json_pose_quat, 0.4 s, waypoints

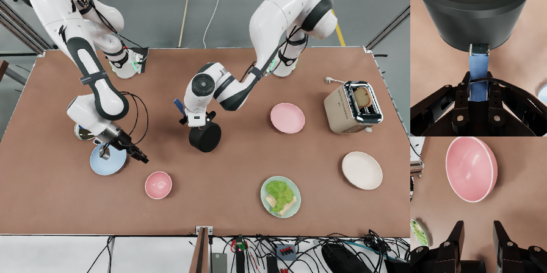R 655 -270 160, 39 50 -77, -58 -52 -63, 36. L 458 -67 190, -16 -24 -96, 79 -61 2, 29. Camera 822 26 940, -33 -1 -94, 0 100 -1
{"right": {"position": [0.655, -0.270, 0.160], "rotation": [0.326, -0.867, 0.366, -0.090], "gripper": 0.036}, "left": {"position": [0.458, -0.067, 0.190], "rotation": [0.073, 0.889, 0.433, -0.126], "gripper": 0.029}}

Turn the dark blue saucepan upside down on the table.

{"right": {"position": [0.695, -0.267, 0.098], "rotation": [0.229, -0.839, 0.476, -0.132], "gripper": 0.035}, "left": {"position": [0.405, -0.077, 0.146], "rotation": [0.000, 0.943, 0.334, 0.001], "gripper": 0.000}}
